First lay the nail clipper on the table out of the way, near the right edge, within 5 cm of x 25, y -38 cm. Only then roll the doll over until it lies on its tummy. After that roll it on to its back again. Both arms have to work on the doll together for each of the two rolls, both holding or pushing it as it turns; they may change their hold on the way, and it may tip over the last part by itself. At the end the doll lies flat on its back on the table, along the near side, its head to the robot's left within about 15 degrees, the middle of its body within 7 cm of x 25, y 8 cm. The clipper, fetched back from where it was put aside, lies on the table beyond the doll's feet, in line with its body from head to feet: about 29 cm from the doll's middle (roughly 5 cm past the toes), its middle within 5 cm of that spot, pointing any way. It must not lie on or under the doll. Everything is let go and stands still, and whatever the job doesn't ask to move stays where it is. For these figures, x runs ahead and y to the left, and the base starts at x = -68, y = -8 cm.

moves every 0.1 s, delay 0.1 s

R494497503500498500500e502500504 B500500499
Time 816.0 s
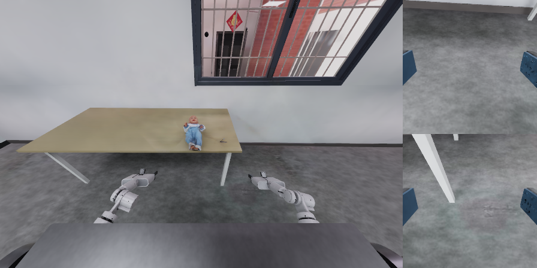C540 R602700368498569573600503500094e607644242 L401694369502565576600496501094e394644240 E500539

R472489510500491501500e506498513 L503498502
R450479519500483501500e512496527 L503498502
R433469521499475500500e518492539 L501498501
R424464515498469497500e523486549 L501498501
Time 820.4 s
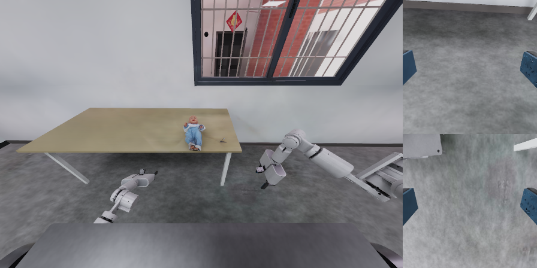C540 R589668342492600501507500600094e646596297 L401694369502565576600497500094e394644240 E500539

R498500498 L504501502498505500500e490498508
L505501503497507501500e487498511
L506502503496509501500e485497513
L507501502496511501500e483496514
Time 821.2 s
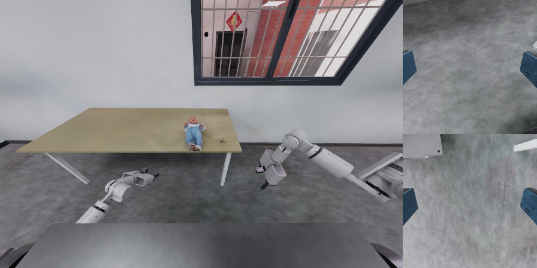C540 R589668341492600501506500600094e646596297 L405697369519574565596500471094e380640249 E500539

L510494495496518501500e474487519
L510492492496519501500e473485519
L510489490496520500500e473483519
L509486487497521500500e473482519
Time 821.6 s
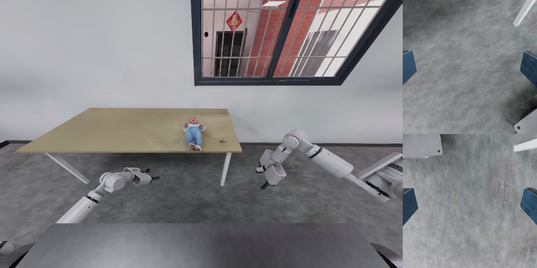C540 R589668341492600501506500600094e646596297 L409695366534579552584500445094e369635257 E500539

L509482485497521499500e474480517
L508480483498521498500e474478517
L508476482499521497500e474477515
L507473480499521497500e476476514
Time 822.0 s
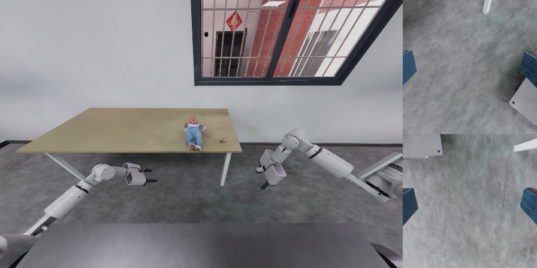C540 R589668341492600501506500600094e646596297 L412688359549580535561497421094e358626264 E500539

L506470480500520496500e477476513
L505468480501519495500e478476511
L505467479501518494500e479476509
L504466480502517494500e481476508
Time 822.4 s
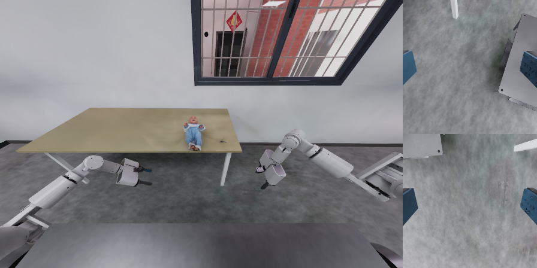C540 R589668341492600501506500600094e646596297 L414676349561577518534495406094e348616269 E500539

L503466481502516494500e483477506
L503467482502514494500e485479505
L503468484503512493500e487481503
L502471486503510494500e488483502
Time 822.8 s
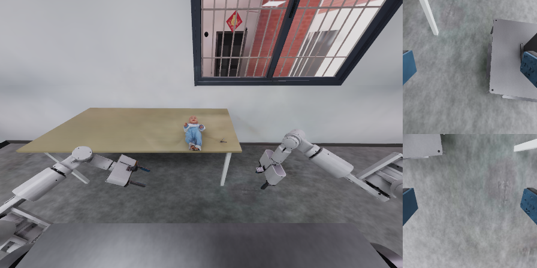C540 R589668341492600501506500600094e646596297 L415663341570571505511496401094e341607271 E500539

L502474488502508495500e491485502
L502479491502507496500e493488502
L502484494502505496500e496492502
L502490497501502497500e498496501
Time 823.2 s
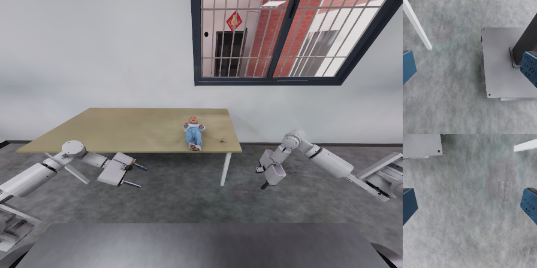C540 R589668341492600501506500600094e646596297 L415654336575566499499500400094e338601272 E500539

L501496499e499498501
L502498500
L502498501
L502498501
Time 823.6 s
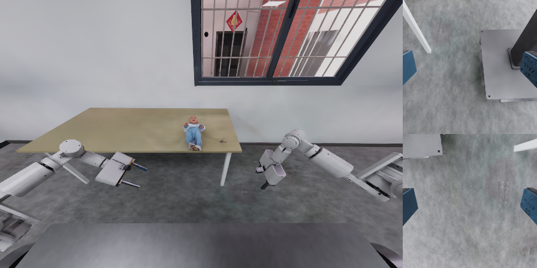C540 R589668341492600501506500600094e646596297 L415652335576565498498500400094e337600272 E500539

L502499501
L502499501
L502498500
L502498500
L502499501
L502499501
L502498501
L502498501
L502499501
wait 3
B505502499
B509503500
B514505500
B517506500
B518507500
B518507500
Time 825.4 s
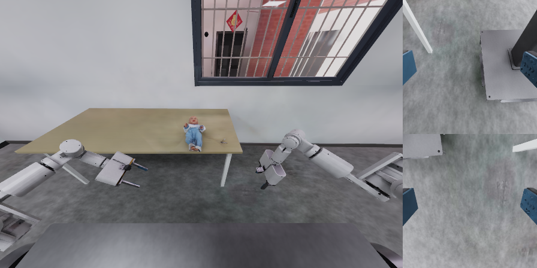C540 R591667339492600501509500600094e647594293 L417651337576565497495500400094e337599275 E500539

B518507500
B518507500
B518507500
B518507500
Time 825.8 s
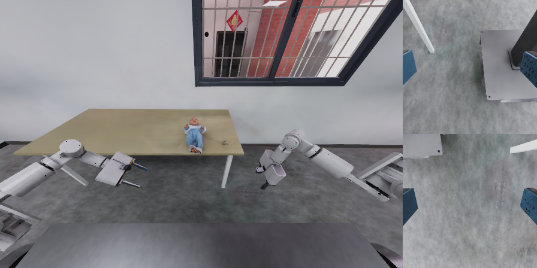C539 R588668340492600501507500600094e645595294 L415652335576565498497500400094e336600271 E500539

B518507500
B518507500
B518507500
B518507500
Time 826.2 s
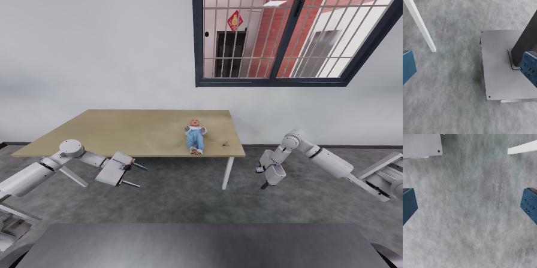C539 R589668341492600501507500600094e645596296 L415652337576565497497500400094e336600274 E500539

B518507500
B518507500
B518507500
B518507500
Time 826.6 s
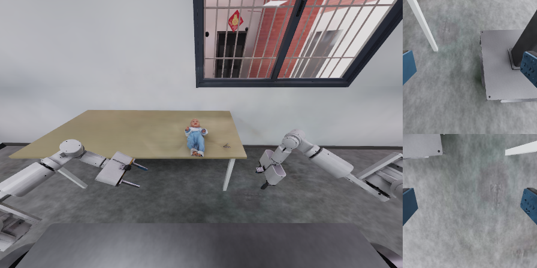C539 R592669340492600501508500600094e648597294 L419653337576565497496500400094e339601275 E500539

B518507500
B518507500
B518507500
B518507500
